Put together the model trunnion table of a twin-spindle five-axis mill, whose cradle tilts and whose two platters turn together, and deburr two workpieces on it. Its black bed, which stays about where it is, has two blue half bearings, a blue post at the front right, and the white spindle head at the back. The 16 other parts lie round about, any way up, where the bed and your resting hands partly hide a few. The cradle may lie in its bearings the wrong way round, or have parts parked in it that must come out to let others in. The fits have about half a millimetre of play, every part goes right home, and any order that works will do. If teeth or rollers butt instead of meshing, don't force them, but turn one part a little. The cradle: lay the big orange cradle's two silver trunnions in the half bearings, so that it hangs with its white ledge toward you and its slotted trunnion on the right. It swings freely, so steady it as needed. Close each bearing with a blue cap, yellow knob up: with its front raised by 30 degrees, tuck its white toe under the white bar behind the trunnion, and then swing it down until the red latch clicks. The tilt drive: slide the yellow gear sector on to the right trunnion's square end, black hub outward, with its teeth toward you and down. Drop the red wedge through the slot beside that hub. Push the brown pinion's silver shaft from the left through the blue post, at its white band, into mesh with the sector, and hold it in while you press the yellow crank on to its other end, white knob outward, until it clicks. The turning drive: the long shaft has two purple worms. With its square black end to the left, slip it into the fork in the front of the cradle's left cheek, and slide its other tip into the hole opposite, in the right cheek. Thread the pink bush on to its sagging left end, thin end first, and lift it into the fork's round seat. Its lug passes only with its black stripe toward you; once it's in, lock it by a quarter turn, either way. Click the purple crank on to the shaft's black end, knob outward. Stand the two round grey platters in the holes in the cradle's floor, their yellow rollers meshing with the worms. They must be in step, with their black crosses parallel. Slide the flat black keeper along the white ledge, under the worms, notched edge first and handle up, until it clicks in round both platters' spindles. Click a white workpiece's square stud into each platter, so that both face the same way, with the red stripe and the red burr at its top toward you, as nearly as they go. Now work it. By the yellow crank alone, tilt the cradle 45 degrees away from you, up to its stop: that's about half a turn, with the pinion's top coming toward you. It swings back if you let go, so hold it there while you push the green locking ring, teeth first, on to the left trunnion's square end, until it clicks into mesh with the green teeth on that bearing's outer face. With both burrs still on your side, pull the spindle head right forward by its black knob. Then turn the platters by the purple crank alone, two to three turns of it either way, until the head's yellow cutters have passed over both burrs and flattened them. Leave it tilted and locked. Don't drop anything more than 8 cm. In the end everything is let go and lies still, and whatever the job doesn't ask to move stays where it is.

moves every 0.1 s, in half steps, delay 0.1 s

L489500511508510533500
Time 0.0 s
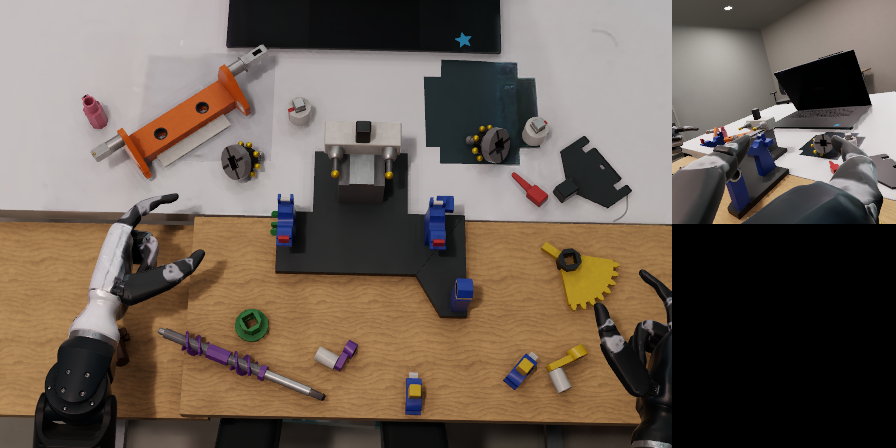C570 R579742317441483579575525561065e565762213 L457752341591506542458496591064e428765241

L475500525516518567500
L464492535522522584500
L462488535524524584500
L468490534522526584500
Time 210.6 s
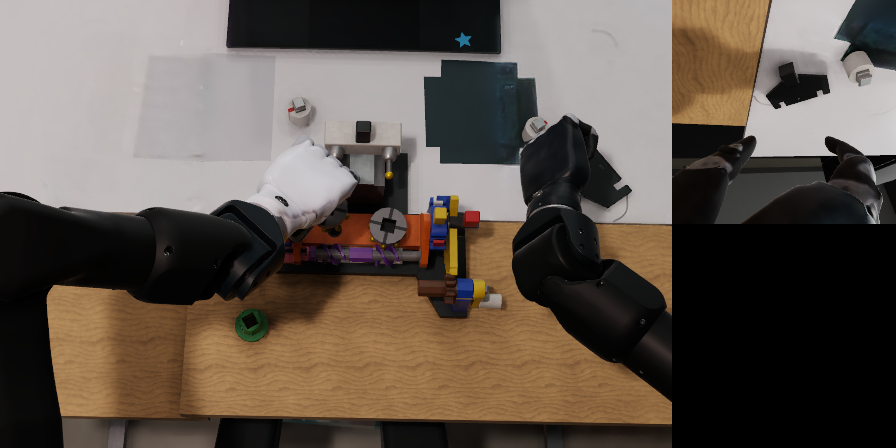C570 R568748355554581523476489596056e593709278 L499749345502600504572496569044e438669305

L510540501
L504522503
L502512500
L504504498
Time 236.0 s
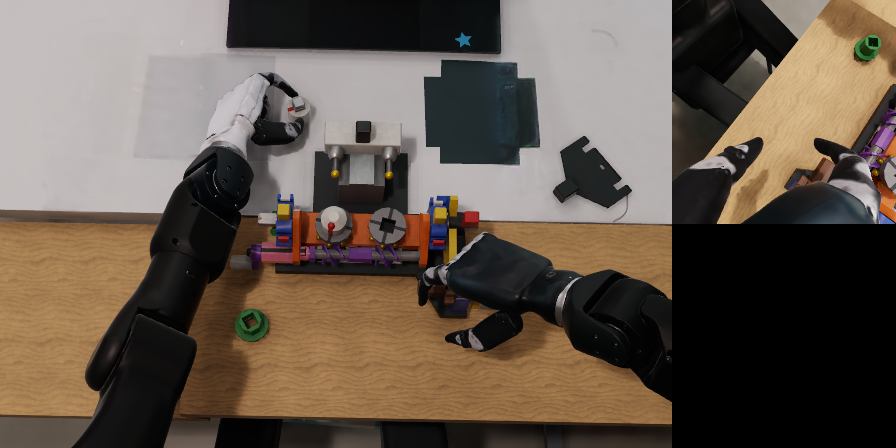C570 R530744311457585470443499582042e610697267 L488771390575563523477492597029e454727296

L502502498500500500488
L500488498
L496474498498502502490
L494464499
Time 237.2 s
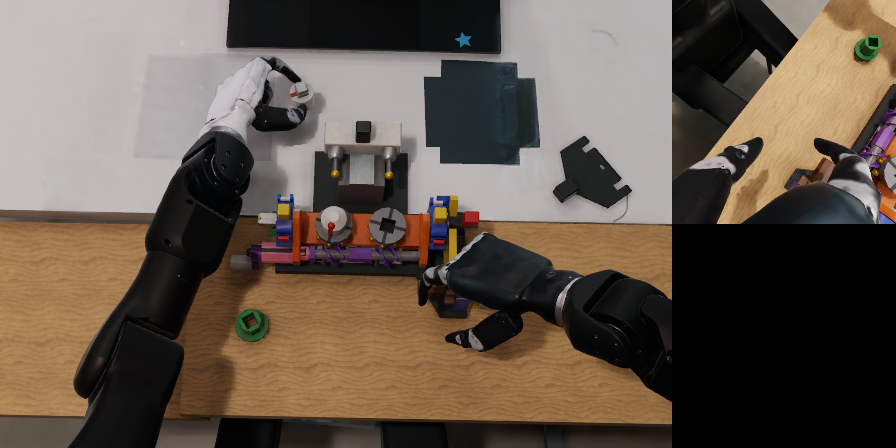C570 R530744311457585470443499582042e610697267 L489761390575562522478492597029e451729295

L496502500
hold
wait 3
L506460469523512521490
L512420436544526545490
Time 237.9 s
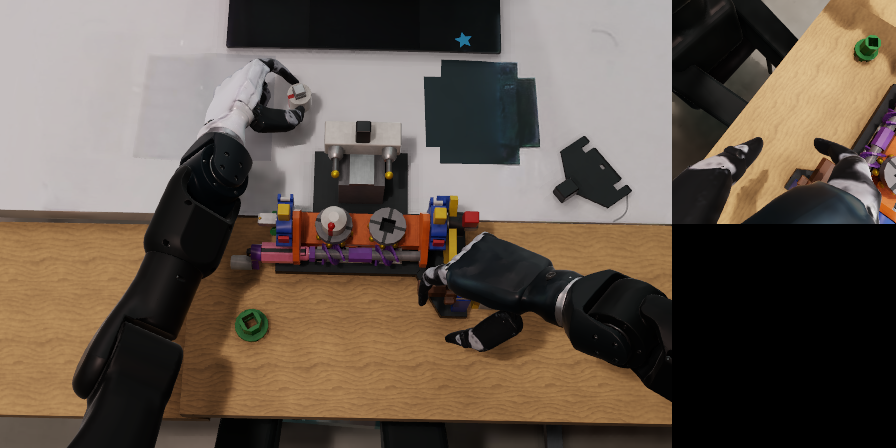C570 R530744311457585470443499582042e610697267 L488761389573564523479490597029e449730294

L518406415557536554490
L516414403560538559490
L515440404555536558490e432538458
L515462410553534554490e441530461
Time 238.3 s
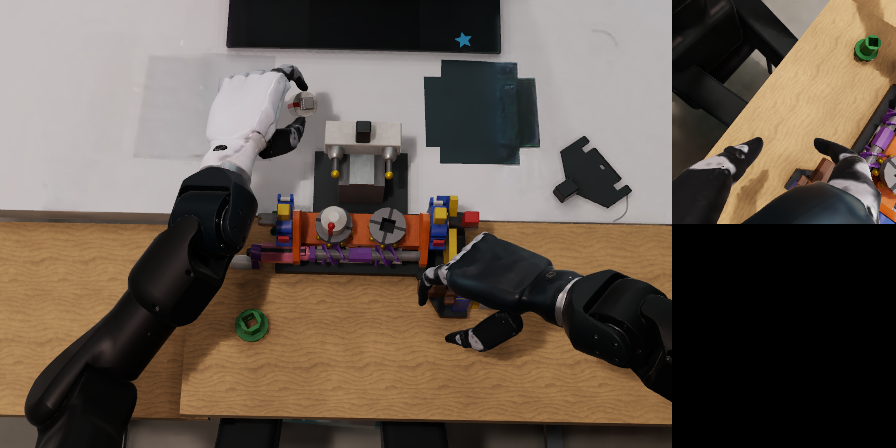C570 R530744311457585470443499582042e610697267 L492742375552577536511452587029e436739287

L517482411551534552490
L513494412551534556490
L514502414553536556490
L514504416553536556490e449516462
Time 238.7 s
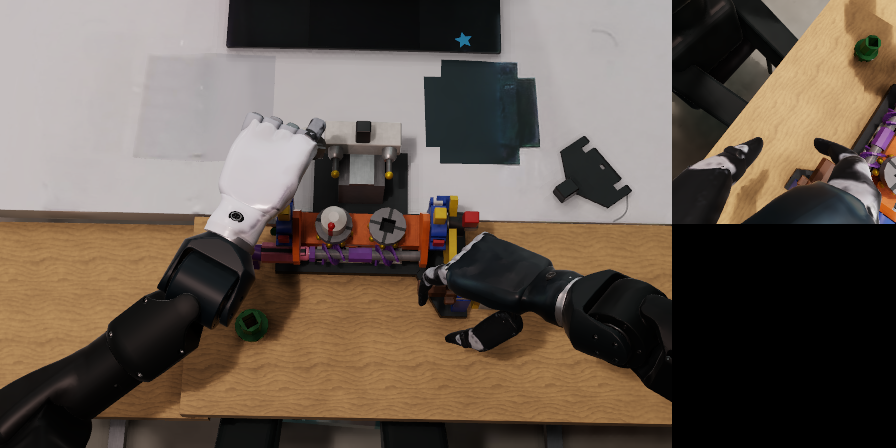C570 R530744311457585470443499582042e610697267 L495737358532576556551436558029e424742282

L512512416553536556490e455516461
L512516414551534552490
R489504505494502497500 L510526416551534554490
R477506511487502494500 L514532416551534554490
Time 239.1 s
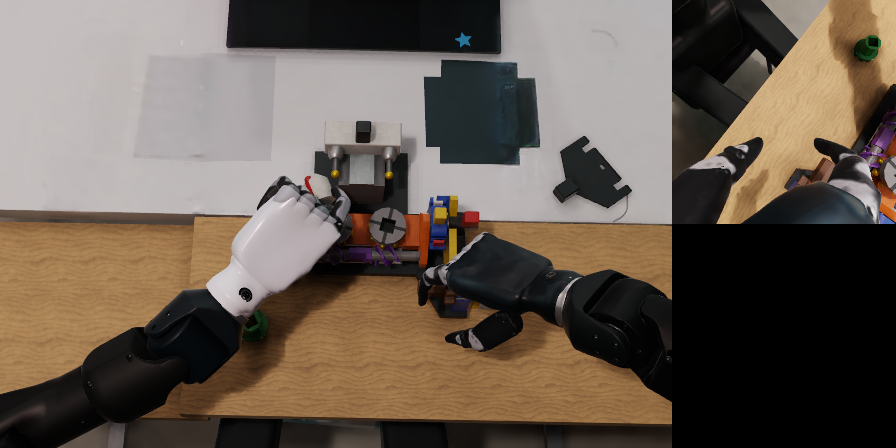C570 R530744311457585470443500582042e609697268 L498739342520560578584449518029e414742276

R431514530462508482500 L514554416551534556490
R391522547440514471500 L514570414551536554490
R371520548446508472505 L514592414549534557490
R374516537455504477505 L512602416547532557490
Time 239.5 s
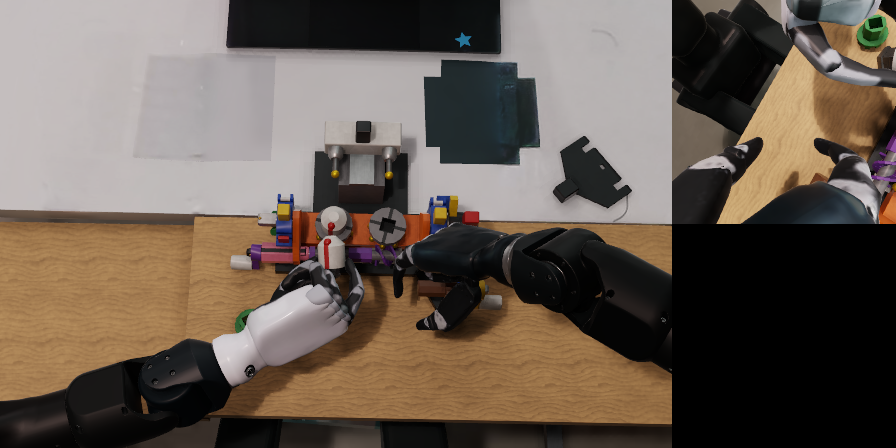C570 R520749317464577448454534582042e595696280 L501748326521532592597485483029e406740274

R414524506474502487500 L508572433536526544490
R446530484493500495500 L506536449526520533490
R477520481 L503508475516512516490
R493514491 L503496494504506503490
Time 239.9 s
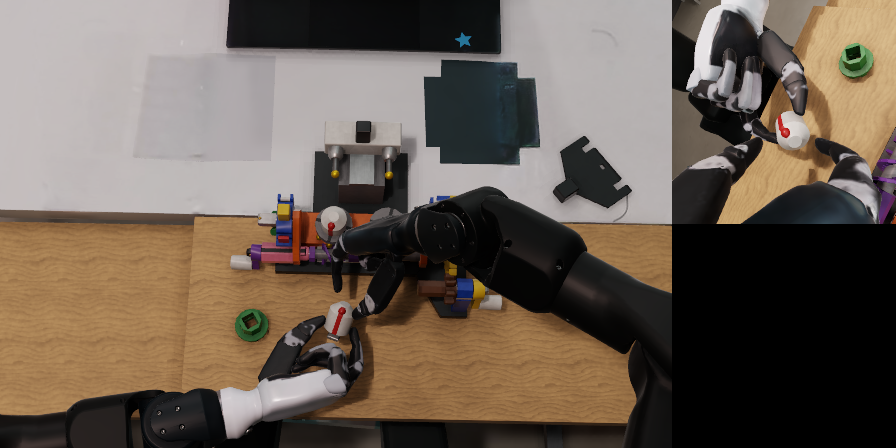C570 R505753319470571437459550576043e576696290 L502762313530517594592520467029e404740272

R498506498 L500496502
R498504498 L502496502
R498504500 L502496500
R498506500
R498504498
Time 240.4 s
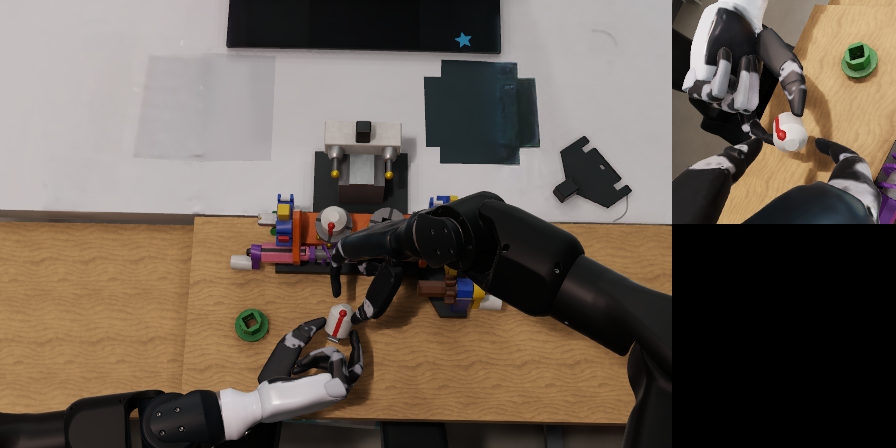C570 R505754318470571436459550576043e576697290 L502761313531516594592521466029e404739273

hold
hold
hold
R498506496500500502500
R497510490500500504500
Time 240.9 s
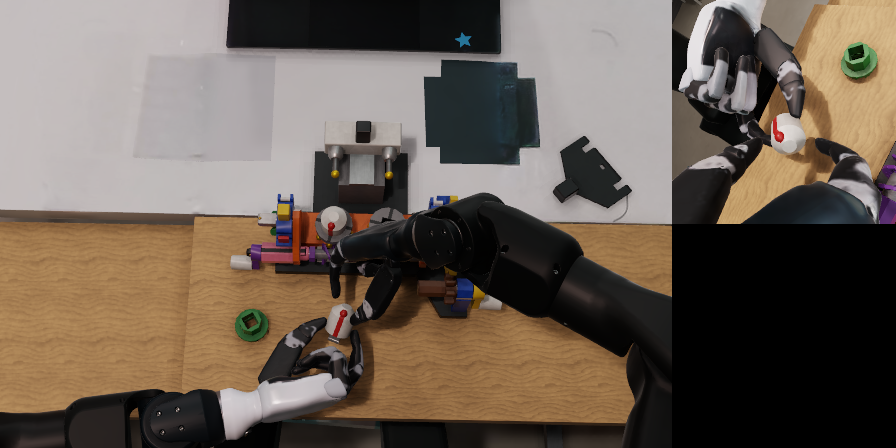C570 R505754318469571437459550576043e576698290 L502761313531516594592521466029e404739273

R496512486
R497510488498500504500
R497510490498500504500
R499508490
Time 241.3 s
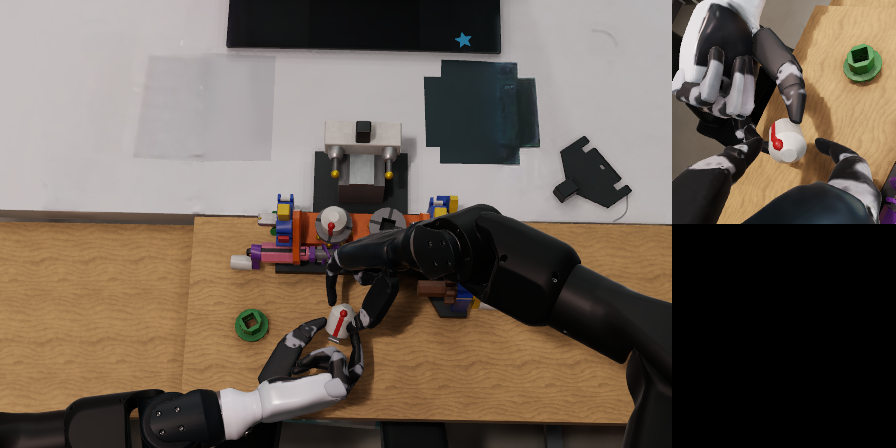C570 R504756316468570437458550576043e577700290 L502761313531516594592521466029e404739273

R497506494500498504500e502494500
R496504498e500490502
R502502500500500500466
R500496504500500500466
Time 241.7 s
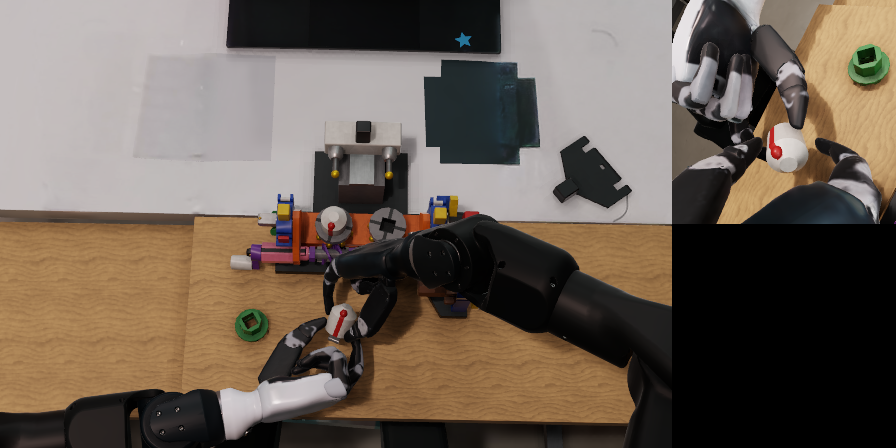C570 R503759315467570436457549576037e577701289 L502761313531516594592521466029e404739273

R498494502500500502485
R500494502500500502487
R500494504500500502487
R500494502500500502487
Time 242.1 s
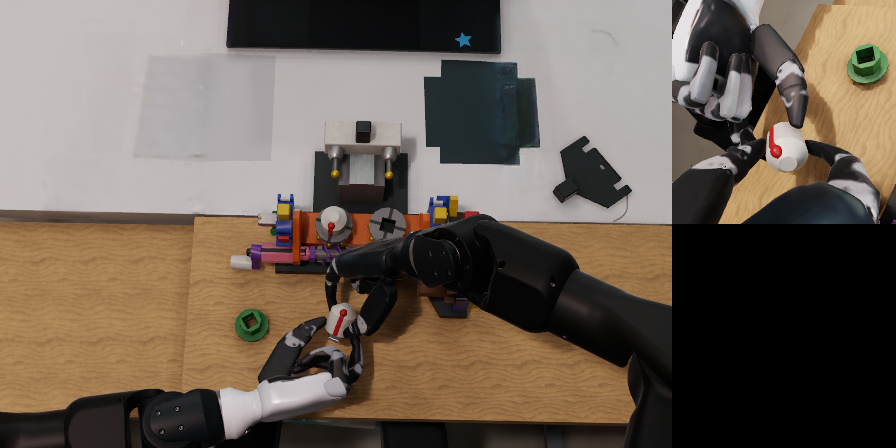C570 R503759315467570436457549576029e577700289 L502761313531516594592521466029e404739273

R500494502
R500496502
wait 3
L500502500500500500523
L500502502500500500523
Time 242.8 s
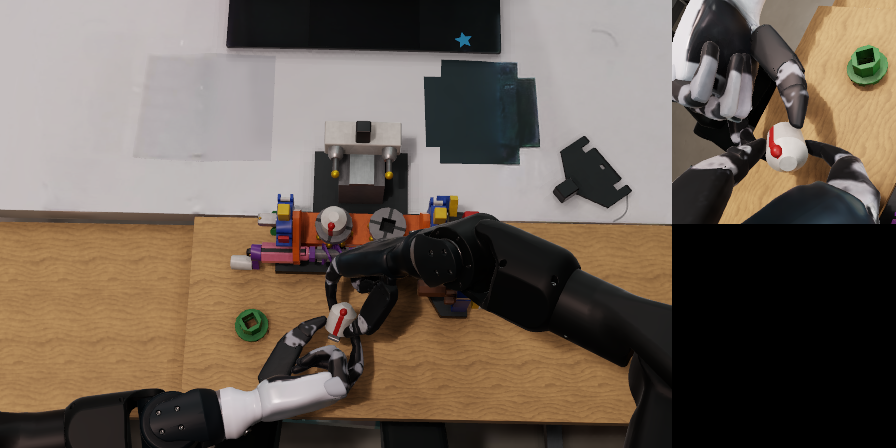C570 R503758315467569436456549576029e577700289 L502761313531516594592521466030e404739273

L500500502500498500513
L500500500500498500505
hold
hold
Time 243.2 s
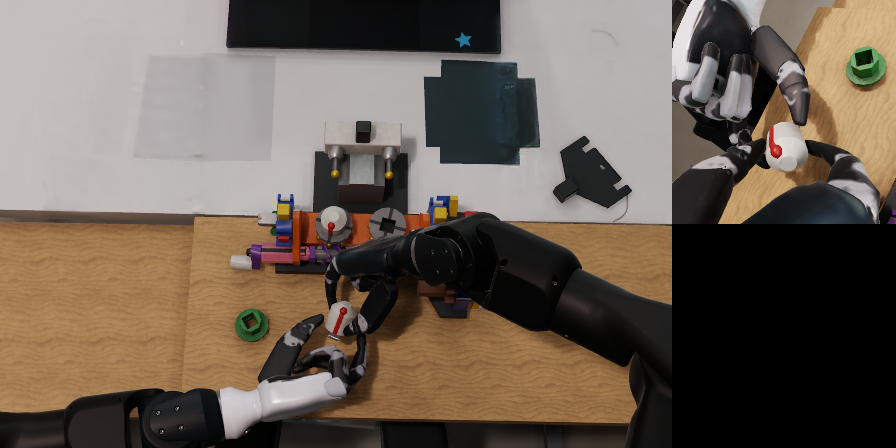C570 R503758315467569436456548576029e577700289 L502760313531516594592521466041e404739273

hold
L489496477
L480492454
R505494509509500495490 L459496443492504499500
R513486521521498491490 L439502447486504500500
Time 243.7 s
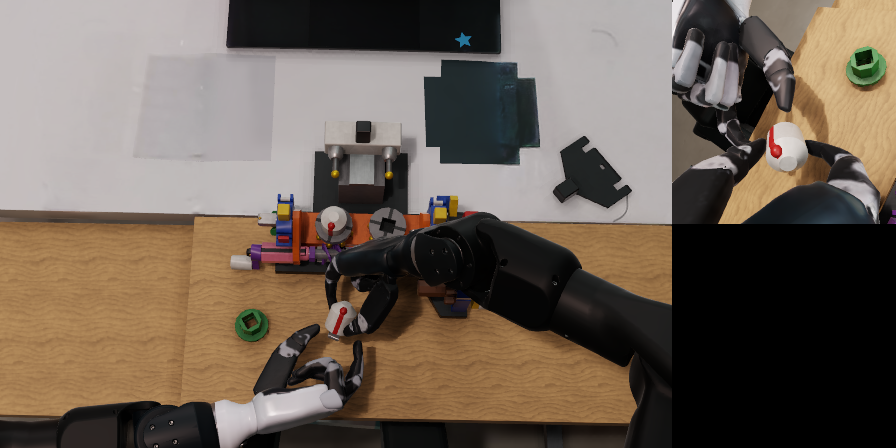C570 R503758315467570437456548576029e577699289 L500759308531516594592520466041e400738271

R528468547546494482490 L399508462475504497500
R539454570567492474490 L373516469467506494500
R542450580575492471490e513422505 L406516489480500500500
R540454580573490473490e506436503 L458512501495496505500
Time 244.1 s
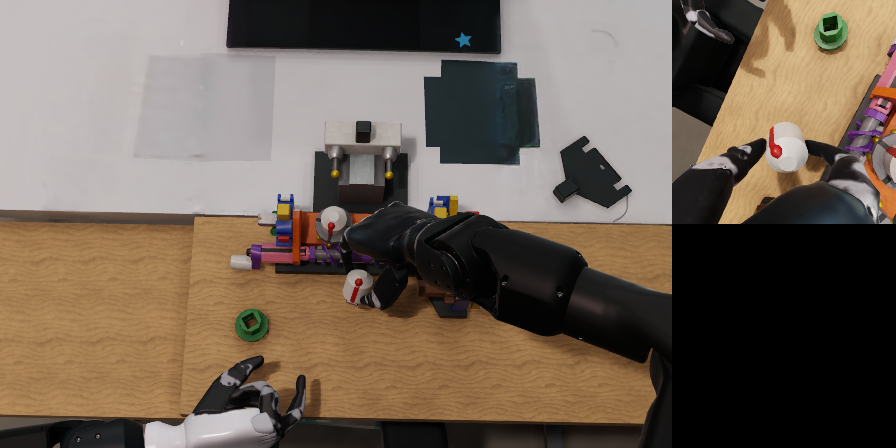C570 R509753326479591465459525588029e580693290 L483760300536530589591511460041e386730263

R542470580569490471490 L494502501
R540482580565494474490
R524506547540498485490
R513544510512506501490
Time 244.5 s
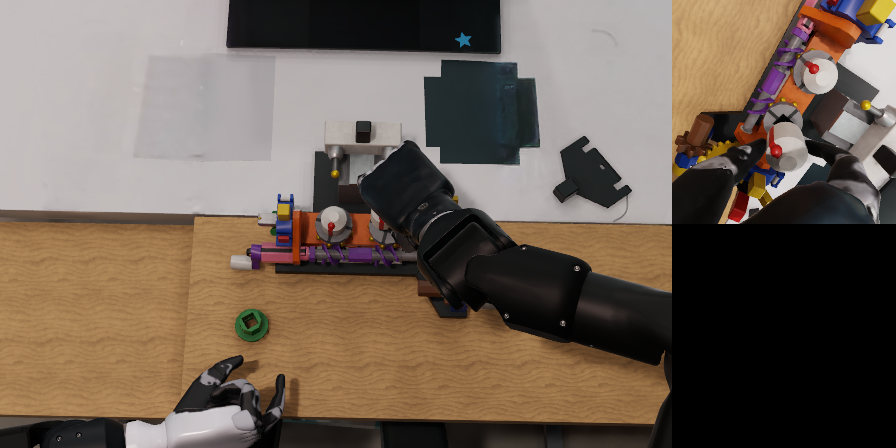C570 R515744343499599513453488587029e581691289 L480761301534532589591512461041e383727261

R509552491e502572482
R499524492e499546488
R495510495
R497508494
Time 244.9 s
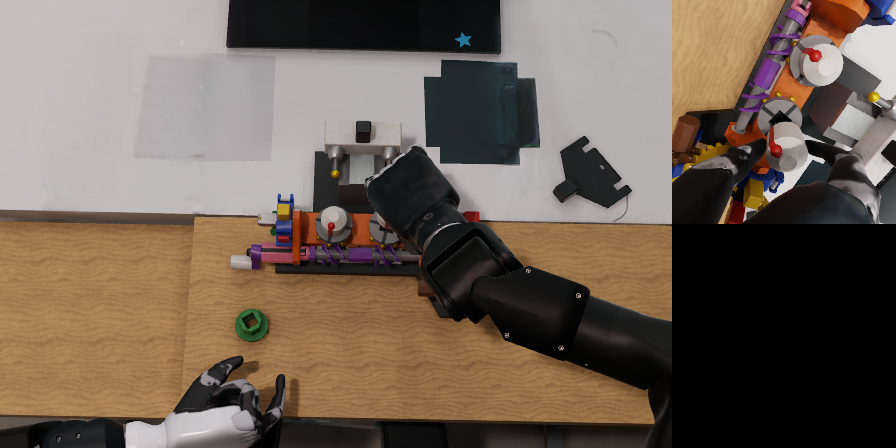C570 R517750344499599515454486588029e583703286 L480761300534532589591512461041e383727261

R500506496
R500504496
R498504498
hold
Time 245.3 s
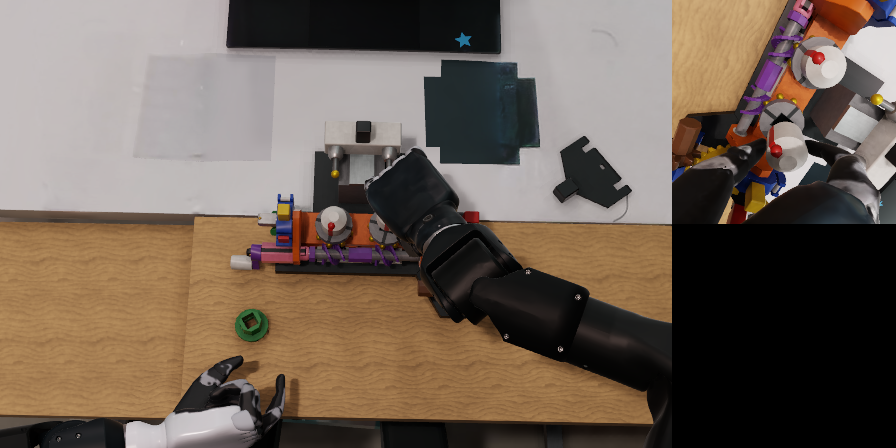C570 R517751343499599515454486588029e583704286 L480761300534532589591511461041e383727261

hold
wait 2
R502502500500502500490
R502506498500504502490
R500510498
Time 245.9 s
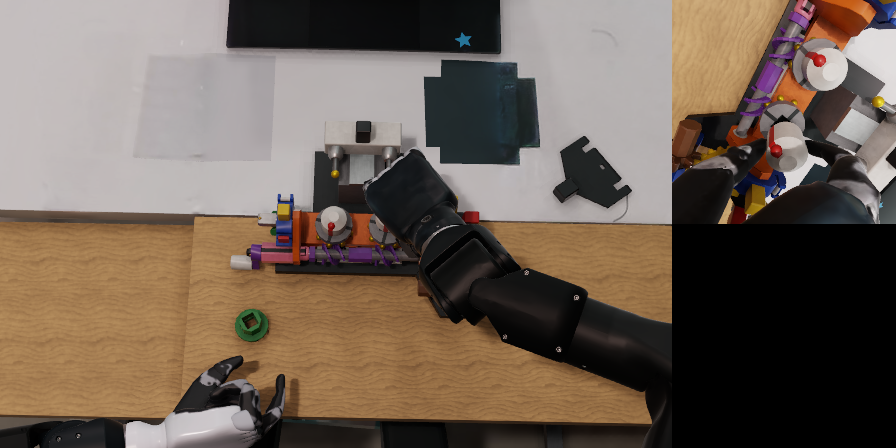C570 R517751343499599514455487588029e582705286 L480761300534532589591511461041e383727261

R500512498e496540486
R500512500e496546484
R497518494
R499520494
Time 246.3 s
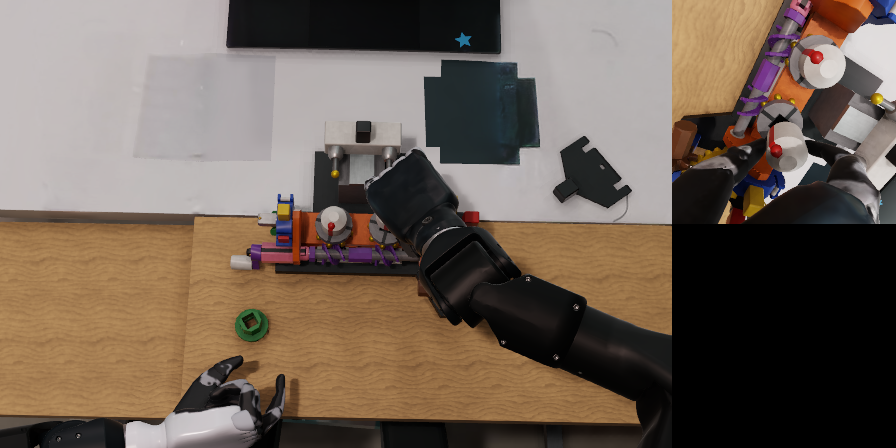C570 R517752343499599516456485588029e582710284 L480761300534532589591511461041e383727261

R500512498
R498506500e495528491
Re495526491
R498506496
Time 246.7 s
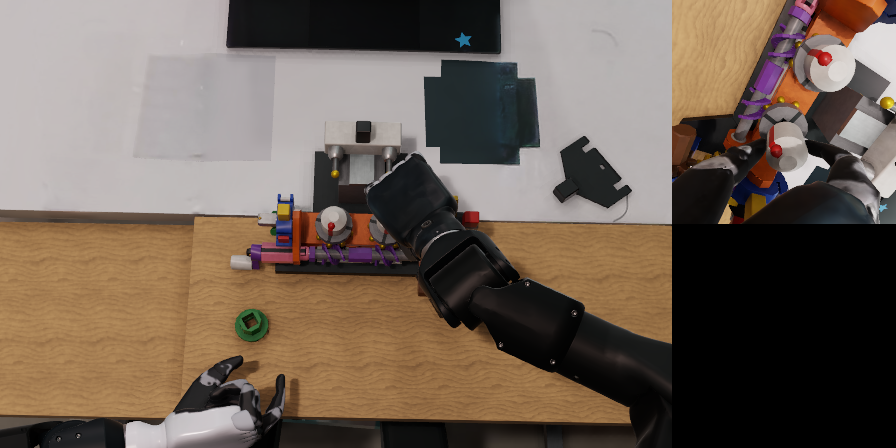C570 R517754343499599515455486588029e582713283 L480761300534532589591511461041e383727261

R500504498
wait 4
R500506498498500498490
R502512496
R502510498
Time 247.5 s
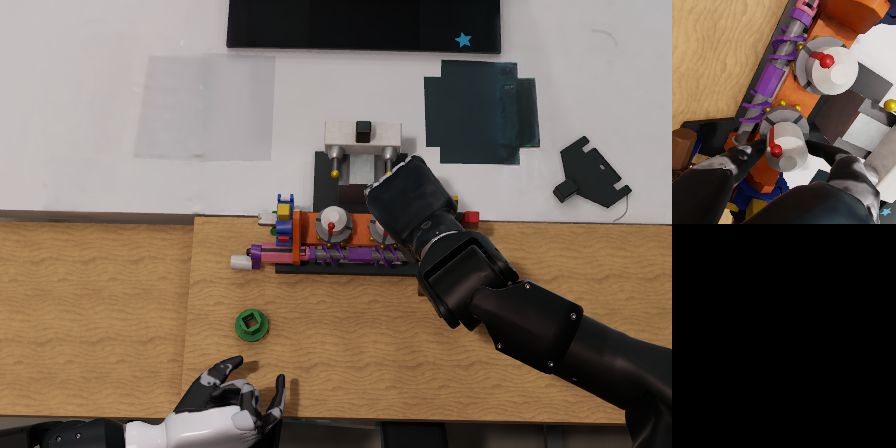C570 R517755343499599514456486589029e581715282 L480761300534532589591511461041e383727261

R502512496496498498490e492530487
R503516496e490538485
R503520494
R505522491496502497490
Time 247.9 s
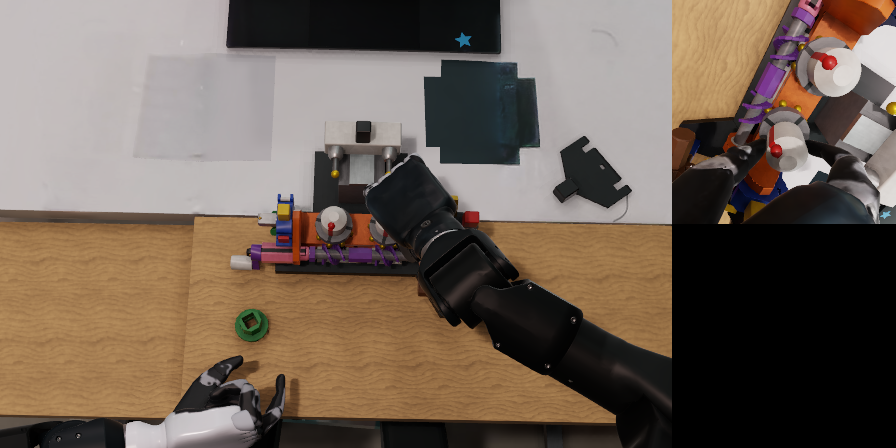C570 R517756343499599514455487588029e580718281 L480761300534532589591511461041e383727261

R505524491495500495490
R503520492496500497490e491526489
R505516493e493524489
R505518491494502499490
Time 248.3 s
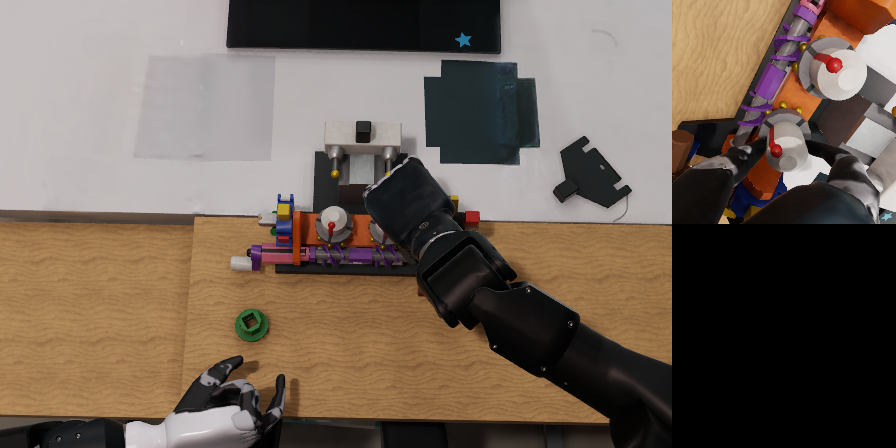C570 R517757343500599514454488588029e579720280 L480761300534532589591511461041e383727261

R505516491494502499490
R505516491
R507516491
R505516491
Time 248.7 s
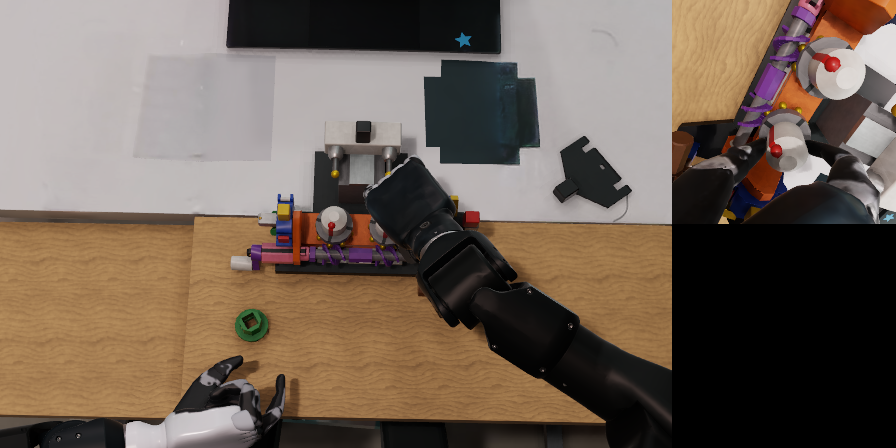C570 R517757343499599513455488588029e579722280 L480761300534532589591511461041e383727261

R505514493
R505514493
R502508496498500498490
R500502498500500498490
R500502498500500498523
R502502498500500500523
R502502498500500500514
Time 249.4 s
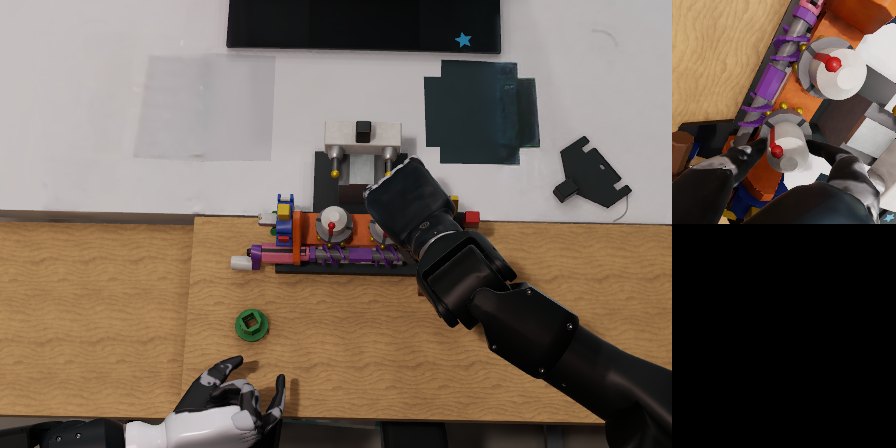C570 R517757343500599513455488589036e579722280 L480761300534532589591511461041e383727261

R498494504502500502505
R497494504
R498494504
R498494504
R485476494
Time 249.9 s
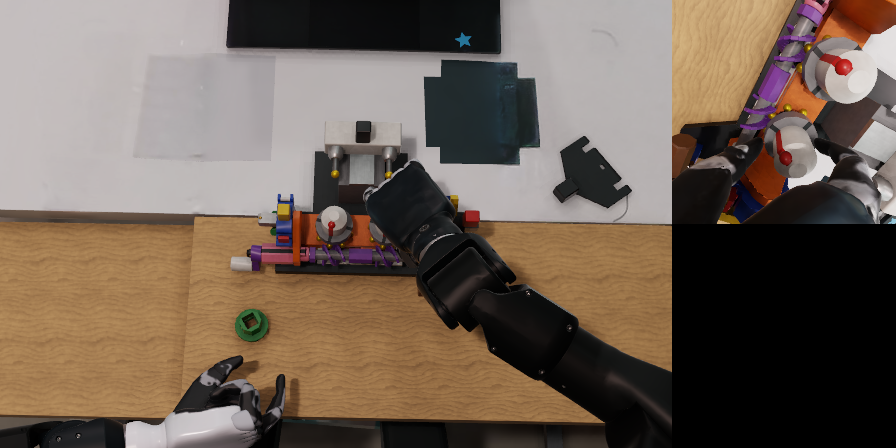C570 R517758342500599512455489589042e579722280 L480761300534532589591511461042e383727261

R472456481502498500500
R485430490507498493500e487490512
R503408510515498488500e492474517
R536394530518502482494
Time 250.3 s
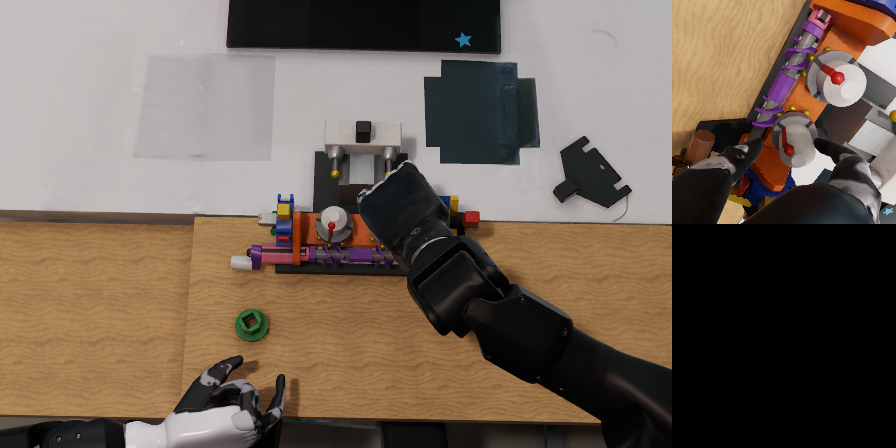C570 R516751340504599513455490589042e578720281 L480761300534532589591511461042e383727261

R562386543521504473494
R598404557526506463500
R616430562529506454500
R629480553526504449500
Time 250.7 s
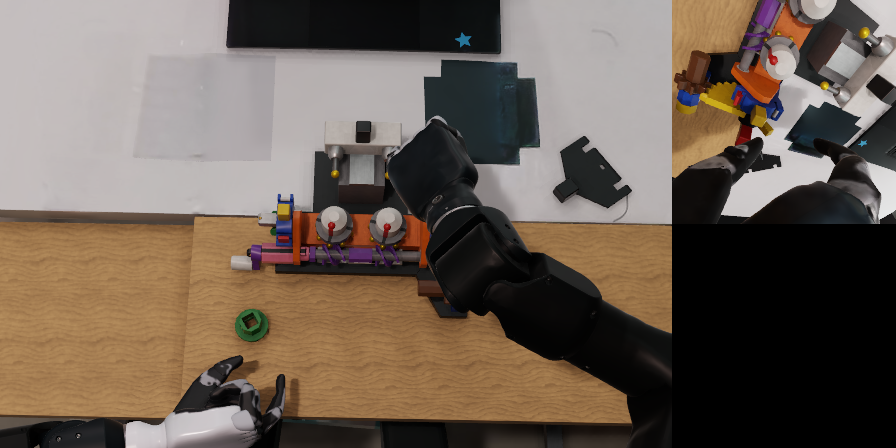C570 R528734347523594526454487588041e582709284 L480761300534532589591511461042e383727261

R635514546524502447500
R627552533520500447500
R620578524516498450500
R598612510507496457500
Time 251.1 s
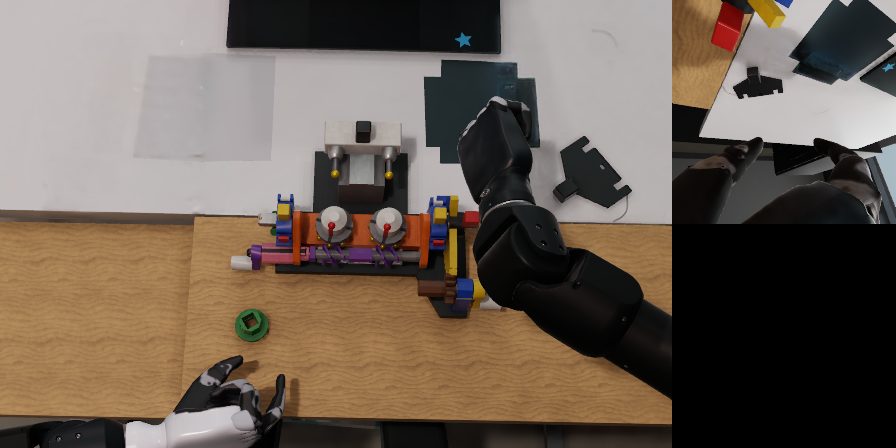C570 R552737357554573542449488585041e590706281 L480761300534532589591511461042e383727261

R583630504504496463500
R566638500502496469500
R556642497501496474500
R536612500498498484500
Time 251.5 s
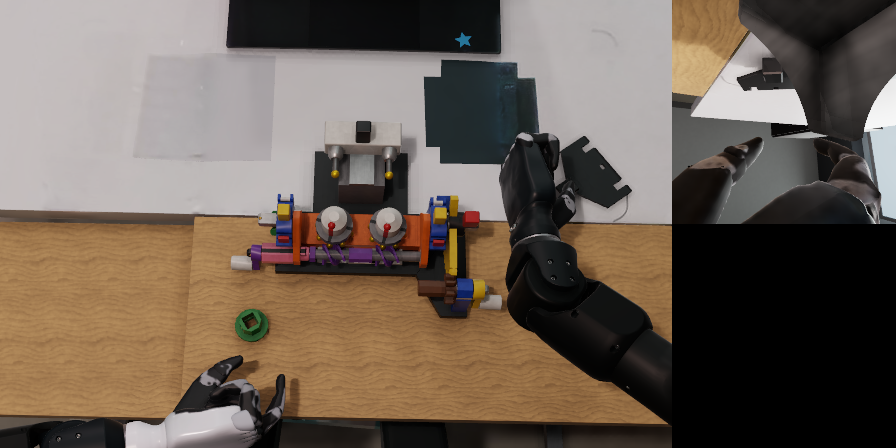C570 R568759360569554548444497583041e592715276 L480761300534532589591511461042e383727261

R524582501
R509538505
R498510504
R494500503
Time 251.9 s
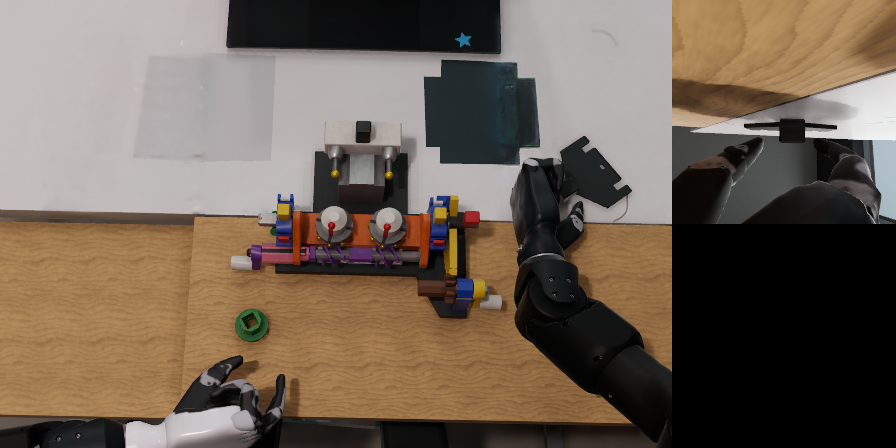C570 R574773359572552546445502583041e588722274 L480761300534532589591511461042e383727261

R494498503
R494498503
R496498502
hold
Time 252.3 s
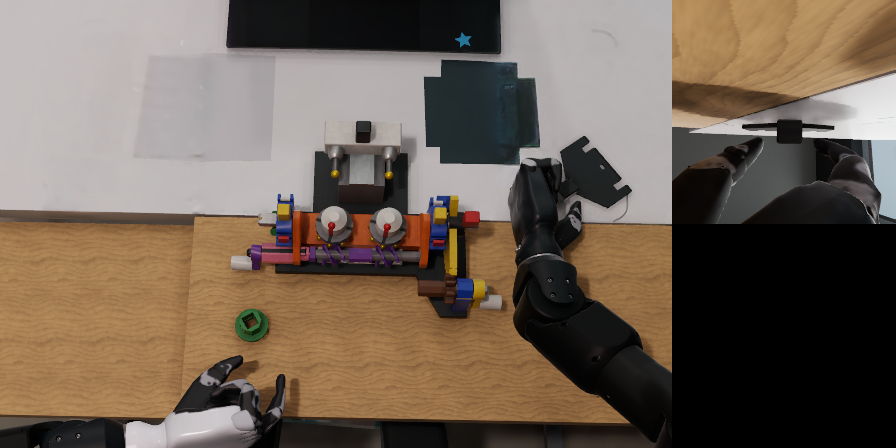C570 R573773360572552547444501583041e588723274 L480761300534532589591511461042e383727261

hold
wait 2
R502506504
R507514507
R507516507
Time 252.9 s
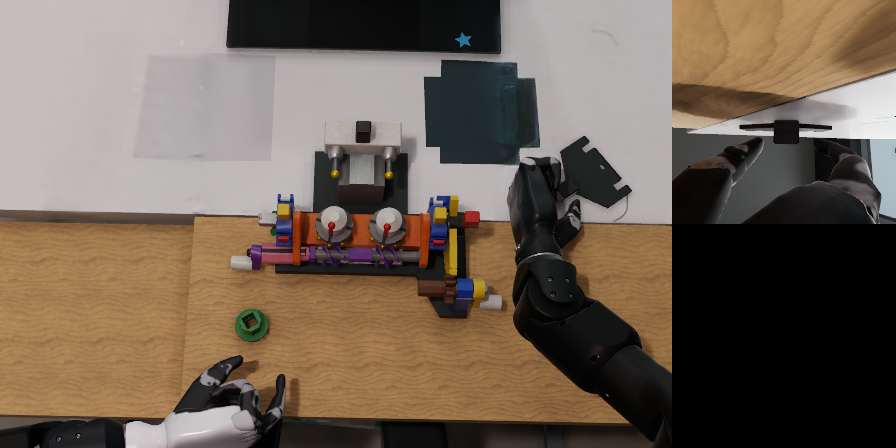C570 R573774360571551548444501583041e587723274 L480761300534532589591511461042e383727261

R503516506
R498510504502500500467
R498504500502500502467e495510495
R500504498500500500491
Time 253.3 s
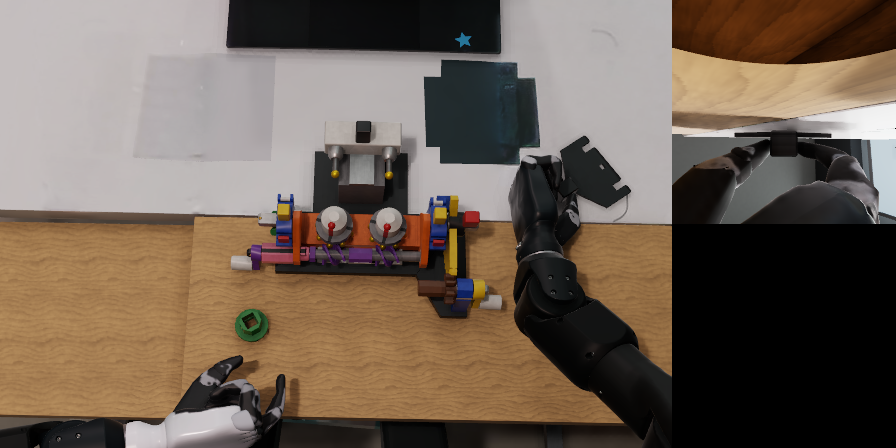C570 R574775362571551548444500583019e586724274 L480761300534532589591511461042e383727261

R502504498498500500491
R500504498498500500491
R502488498
R504470500
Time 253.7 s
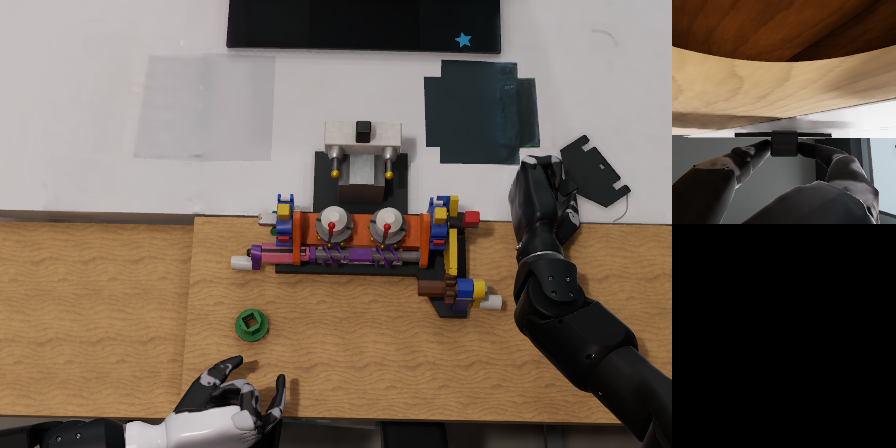C570 R573775362571551549444499583019e586725274 L480761300534532589591511461042e383727261

R504452500
R511438505
R509454507
R509474505
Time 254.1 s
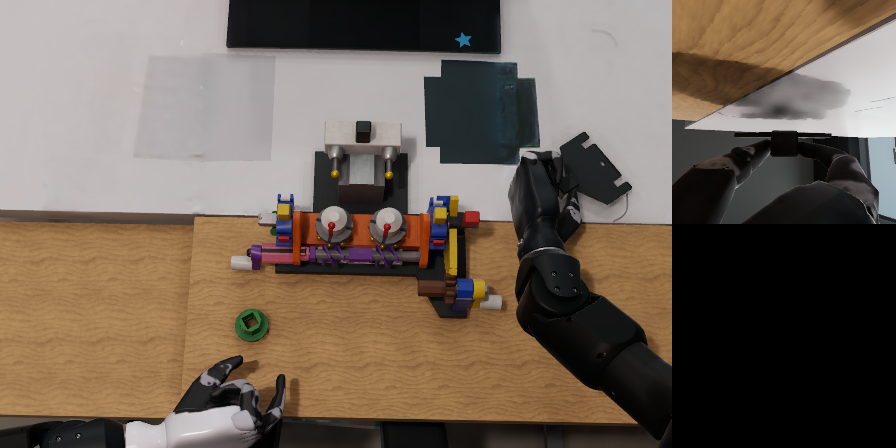C570 R573769361570552549443500582019e589722274 L480761300534532589591511461042e383727261

R508492501
R508494501
R508496501
R508496501
R506496501
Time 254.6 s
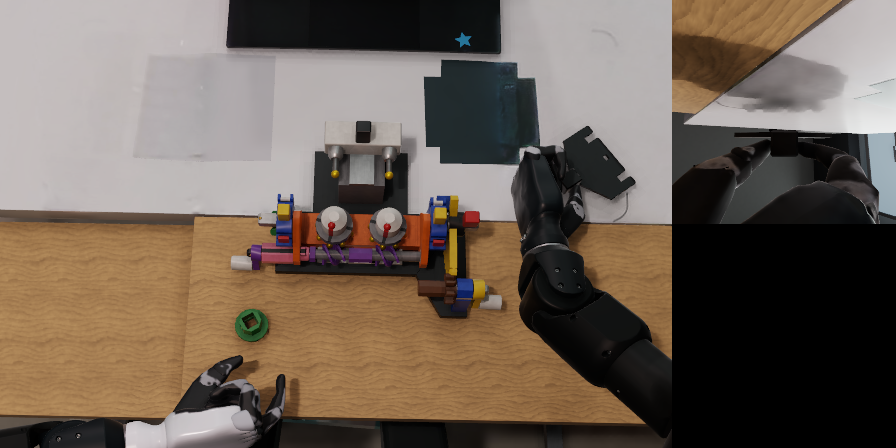C570 R573768361570552549443500582019e590720274 L480761300534532589591511461042e383727261

R504496502
hold
hold
hold
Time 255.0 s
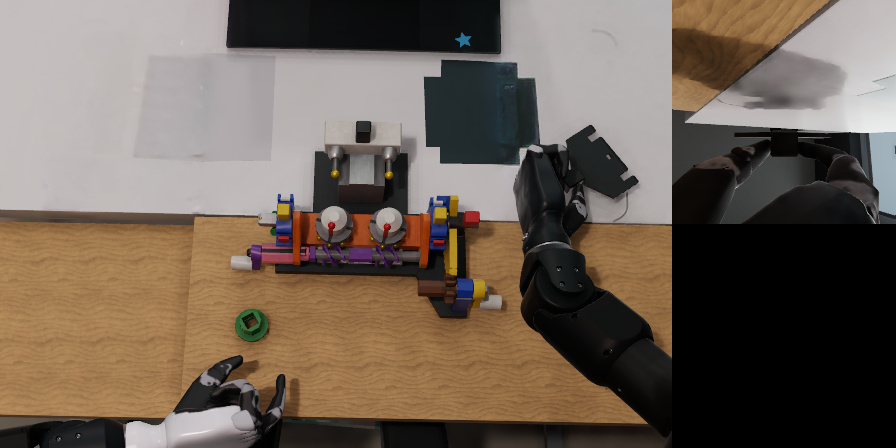C570 R574767362571551548444500583019e591719273 L480761300534532589591511461042e383727261

hold
R495474456500492498490
R489446413500484498490
R491432390500478500490
R500436385500480498490
R491444390500478498490
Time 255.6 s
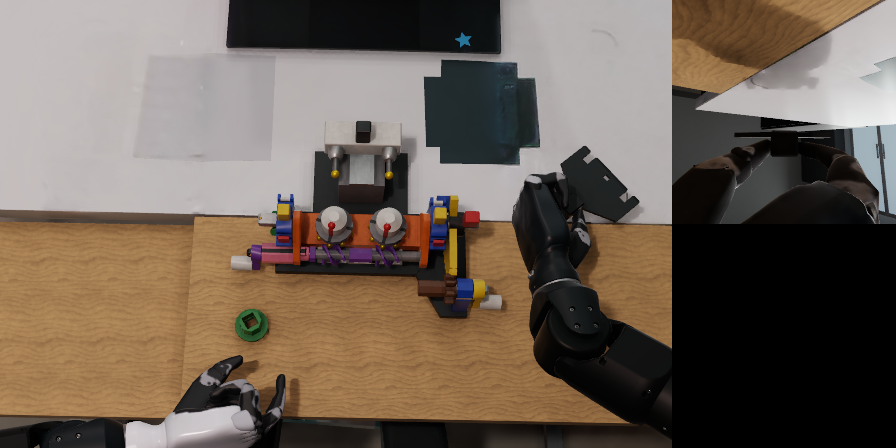C570 R570756347566551555436500577019e602714267 L480761300534532589591511461042e383727261

R477452394500476498490
R454466401500476498490
R434478405500474500490
R411490412498470502490
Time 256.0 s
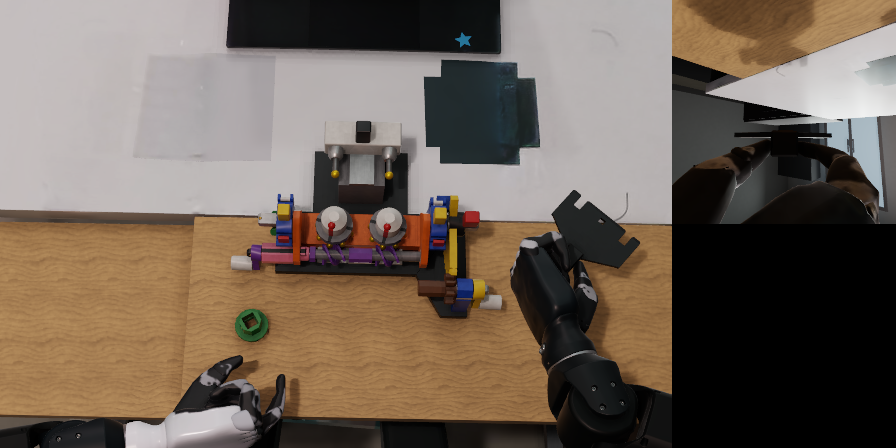C570 R564747327557550565425501566019e612709259 L480761300534532589591511461042e383727261

R397498416498470502490
R389502419498468502490e466562504
R381504418498466502490e455572508
R388516427498470504490
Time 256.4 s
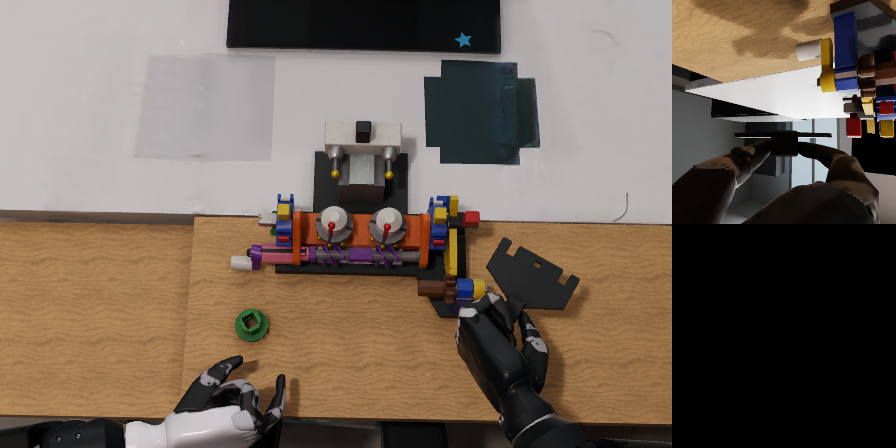C570 R546746312545549575413503550019e608714260 L480761300534532589591511461042e383727261

R390524437497472506490
R398540454497474504490
R403548467498476504490
R411562479496478502490
